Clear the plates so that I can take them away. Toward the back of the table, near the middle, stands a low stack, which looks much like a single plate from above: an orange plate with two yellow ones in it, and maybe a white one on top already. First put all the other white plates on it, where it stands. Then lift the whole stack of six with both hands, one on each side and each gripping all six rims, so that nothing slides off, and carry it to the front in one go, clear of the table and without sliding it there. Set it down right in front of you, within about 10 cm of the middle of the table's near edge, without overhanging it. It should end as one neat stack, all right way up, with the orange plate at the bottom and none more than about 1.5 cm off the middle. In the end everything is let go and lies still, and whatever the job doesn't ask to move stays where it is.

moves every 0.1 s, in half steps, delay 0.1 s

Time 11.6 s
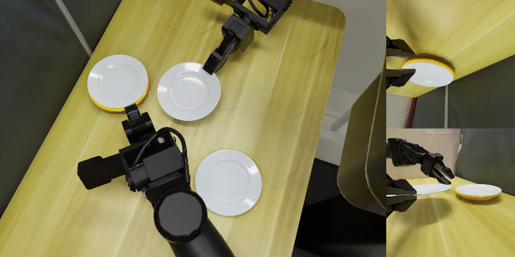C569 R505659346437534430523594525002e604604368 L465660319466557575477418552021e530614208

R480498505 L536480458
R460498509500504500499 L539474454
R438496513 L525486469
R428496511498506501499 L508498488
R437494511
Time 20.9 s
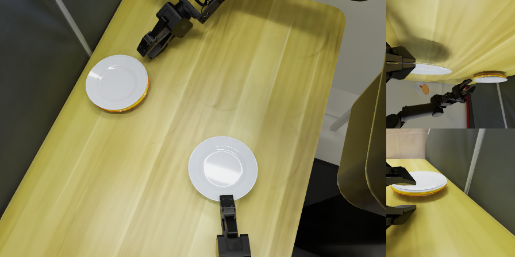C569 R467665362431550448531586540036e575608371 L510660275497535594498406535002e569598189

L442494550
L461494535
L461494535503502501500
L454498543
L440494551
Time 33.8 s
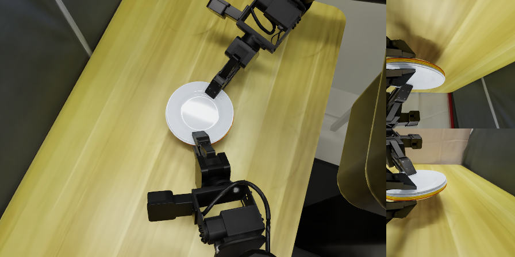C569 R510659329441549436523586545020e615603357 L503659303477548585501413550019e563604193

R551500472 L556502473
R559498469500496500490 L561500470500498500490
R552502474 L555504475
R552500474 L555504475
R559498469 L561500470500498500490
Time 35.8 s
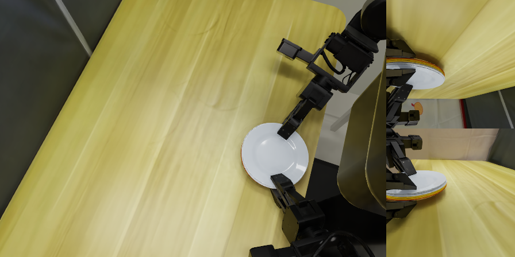C569 R547669311444549434522586546021e639584347 L541669285473548584498413549020e584581184

R511496510500498500509 L505500482498500501510
R524500529 L511504462
R530490541504510498508 L516494447497490499509
R531482543504520498508 L515484445497480499508
R533478538502524499513 L517480451497478497513
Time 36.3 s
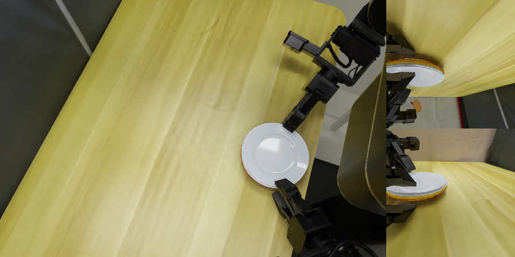C569 R551665316440548436524587543036e641579347 L543666278467546582495412547036e586576183

R527478536502524499509 L513480457497476497509
R517488523504514498505 L507490473496486500506
R509500509 L505502487
R501504506 L497504493
R501504506 L499506492
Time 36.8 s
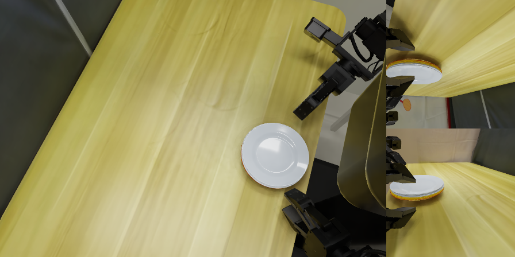C569 R555662319434549443529587540044e646572342 L545663273460548578489413547045e592569183

R501504506 L499506492
R501504506 L499506492
R502504505 L500504496
R502502504
hold
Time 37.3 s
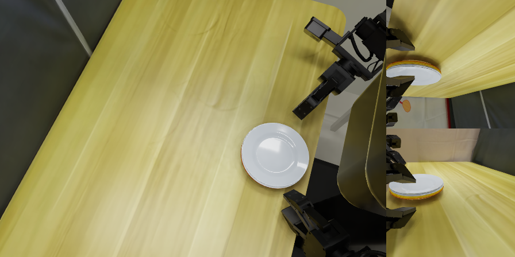C569 R555663320434549444529586541044e646572342 L545663273459548578489413548045e592569183

hold
hold
hold
hold
hold
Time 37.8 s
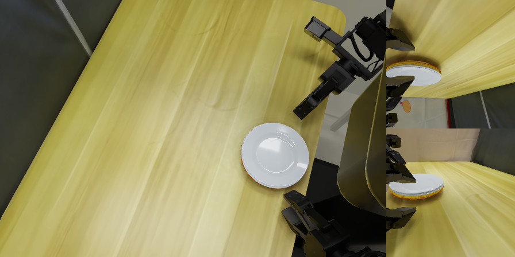C569 R555663320434549444529586542044e646572342 L545663273459548578489413548045e592569183

hold
hold
hold
hold
hold
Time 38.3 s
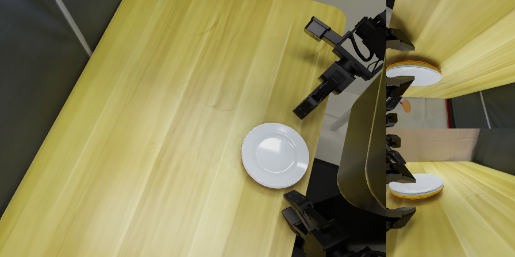C569 R555663320434550444529586542044e646572342 L545663273459548578489413548045e592569183

hold
hold
hold
hold
hold
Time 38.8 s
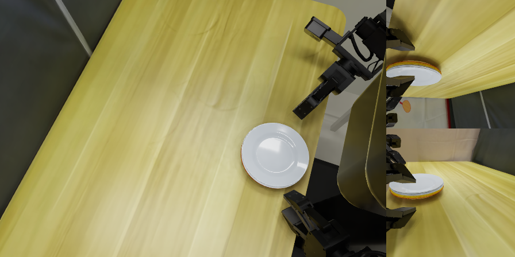C569 R555663320434550444529586542044e646572342 L545663273459548578489413548045e592569183

done
